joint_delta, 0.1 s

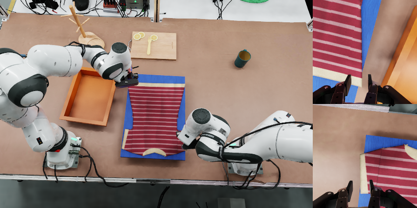R joints 44 -31 48 -164 33 138 -125, 27 -181 144, 1 0 -100, -12 99 0, 38. L joints -57 4 10 -138 0 142 119, 338 167 142, 0 0 -100, -23 97 0, 37. Camera -276 0 1282, 40 -1 -92, 3 -100 2

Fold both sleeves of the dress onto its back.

R492519509500501515503499 L503514502506496507506501
